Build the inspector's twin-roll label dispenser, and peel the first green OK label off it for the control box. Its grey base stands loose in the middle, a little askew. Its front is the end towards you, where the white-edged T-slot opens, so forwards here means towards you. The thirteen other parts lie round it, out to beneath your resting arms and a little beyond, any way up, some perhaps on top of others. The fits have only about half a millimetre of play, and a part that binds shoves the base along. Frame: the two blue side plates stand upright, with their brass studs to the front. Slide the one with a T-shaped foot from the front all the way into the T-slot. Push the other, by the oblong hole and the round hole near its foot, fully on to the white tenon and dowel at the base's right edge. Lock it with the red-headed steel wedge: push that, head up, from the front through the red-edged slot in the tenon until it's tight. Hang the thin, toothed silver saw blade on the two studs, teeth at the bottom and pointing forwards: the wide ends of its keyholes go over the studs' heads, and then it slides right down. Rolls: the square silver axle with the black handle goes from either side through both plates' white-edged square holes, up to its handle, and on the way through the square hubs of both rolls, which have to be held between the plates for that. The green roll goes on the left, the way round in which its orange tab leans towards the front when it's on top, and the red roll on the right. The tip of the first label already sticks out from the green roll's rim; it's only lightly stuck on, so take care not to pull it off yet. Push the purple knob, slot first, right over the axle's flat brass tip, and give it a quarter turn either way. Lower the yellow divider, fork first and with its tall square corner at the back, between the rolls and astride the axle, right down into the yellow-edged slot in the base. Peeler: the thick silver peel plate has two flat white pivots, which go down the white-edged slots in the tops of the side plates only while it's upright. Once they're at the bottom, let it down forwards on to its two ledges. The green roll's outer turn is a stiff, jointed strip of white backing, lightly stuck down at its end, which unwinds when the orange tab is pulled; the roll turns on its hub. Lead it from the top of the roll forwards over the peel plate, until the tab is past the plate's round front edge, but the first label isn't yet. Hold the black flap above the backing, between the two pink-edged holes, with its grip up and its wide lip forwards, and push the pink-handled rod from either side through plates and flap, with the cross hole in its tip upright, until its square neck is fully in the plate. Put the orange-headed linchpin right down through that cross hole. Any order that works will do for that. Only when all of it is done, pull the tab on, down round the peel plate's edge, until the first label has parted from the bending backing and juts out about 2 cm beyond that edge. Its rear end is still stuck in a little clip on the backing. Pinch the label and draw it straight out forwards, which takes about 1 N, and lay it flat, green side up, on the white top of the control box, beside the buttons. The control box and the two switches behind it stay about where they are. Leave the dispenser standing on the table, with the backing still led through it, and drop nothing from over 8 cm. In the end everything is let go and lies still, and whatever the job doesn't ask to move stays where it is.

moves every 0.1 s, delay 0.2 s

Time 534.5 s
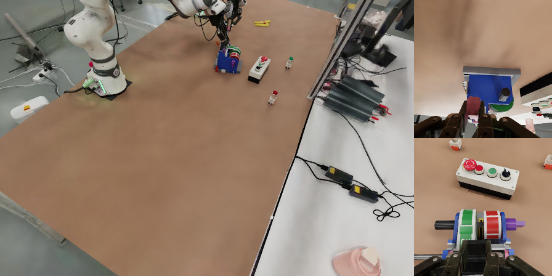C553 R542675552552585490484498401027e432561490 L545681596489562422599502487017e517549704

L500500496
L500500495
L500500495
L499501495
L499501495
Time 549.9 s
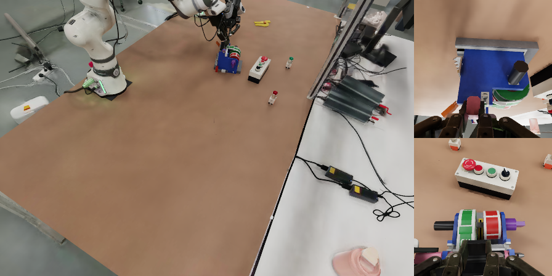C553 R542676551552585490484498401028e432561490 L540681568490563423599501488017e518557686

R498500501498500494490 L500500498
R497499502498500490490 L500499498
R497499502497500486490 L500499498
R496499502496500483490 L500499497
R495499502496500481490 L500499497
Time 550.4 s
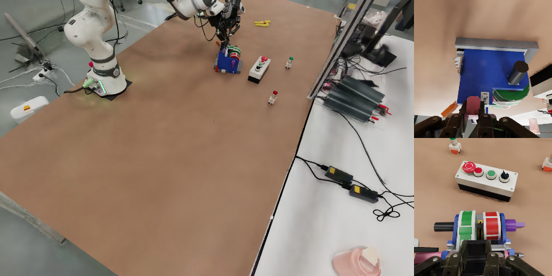C553 R542675551558581489484498401028e431561491 L541682568490563423599501488017e518557686

R495499502496500481490 L500499497
R495499502496500482490 L500499497
R496500503497500485490 L500499497
R496500503497500487490 L500499497
R497500503498499491490 L500499498
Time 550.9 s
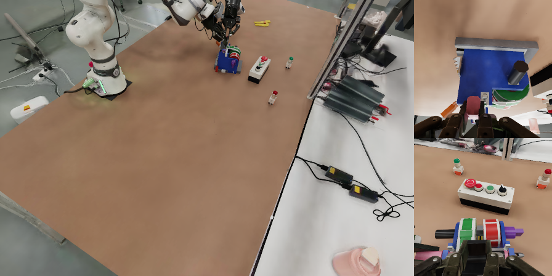C553 R540675551574565486483499402027e429559495 L541682568490563423599501488017e518557685

R498501503498499494490 L500499498
R498501503499499496490 L500499498
R498501503499499497490 L500499498
R498501503499499497490 L500499498
R498501503499499497490 L500499498
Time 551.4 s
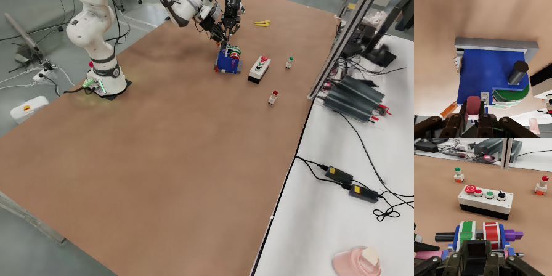C553 R540675551577562485482499402027e428559496 L541682568490563423599501488017e518557685

R498501503499499497490 L500499498
R499501503 L500499498
R499501503 L500499498
R499501503 L500499498
R499501503 L500499498
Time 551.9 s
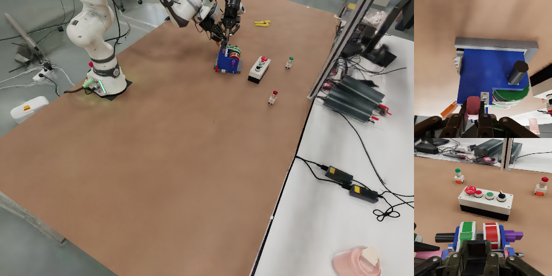C553 R540675551578561485482499402027e428559496 L541682568490563423599501488017e518557685

R499501503 L500499498
R499501503 L500499498
R499501503499499498514 L502499498
R499501503499499498514 L504499498
R489494503499499499514 L504499498
R480486503500499500509 L504500499
R475483488503496503500 L504501500
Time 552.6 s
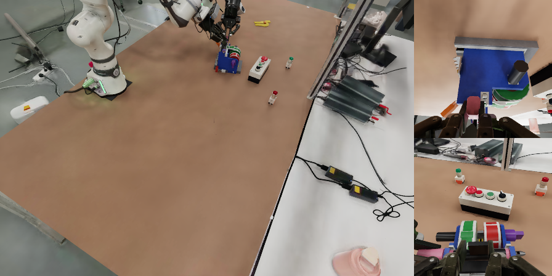C553 R538676553578561486483498401042e427558496 L541681567490563423599501488017e518557685

R470483476506493506500 L504501500
R475483465505494506500 L504501501
R480486450505493506500 L504501503
R483491446506491506500 L504501503
R486495451506492506500 L503501503
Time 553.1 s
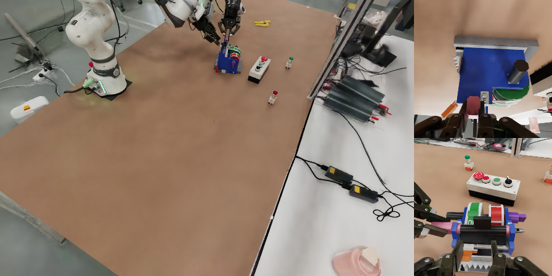C553 R528675550573569499494505400042e419554495 L541681566490563423599501488017e518557685

R487499451508490507500 L503501503
R489500456509489507500 L503501503
R495497466508491505500 L503501503
R501496473511489506500e517509453 L502501503
R505497482514486507500 L501501503
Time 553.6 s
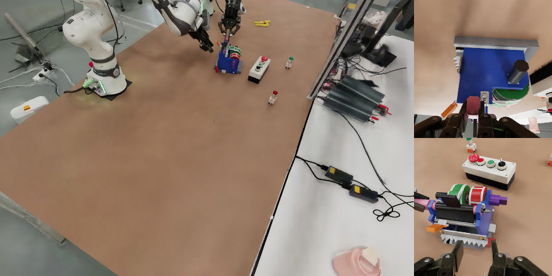C553 R517678532562576517508516402042e416553487 L541681566490562422599501488017e518557685

R511497491513489505500e527521427 L501501503
R518498498517488504500 L500501503
R522499503519486504500 L500501503
R522499510520484503500 L500501503
R524498513520485502500 L500501503
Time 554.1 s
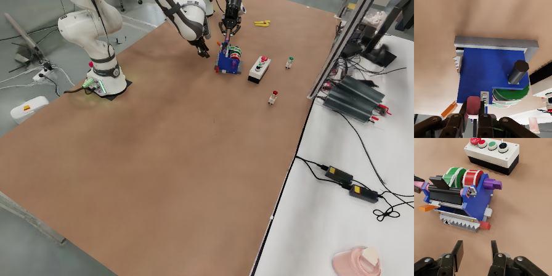C553 R514681528551580532518526405042e421558473 L542681566489562423599501488017e518557685

R525495510516489500500 L500500503
R524495506513490499500 L499500503
R524494504511491498500 L499500503
R523492502508493497500 L499500502
R523493502508493496500 L499500502
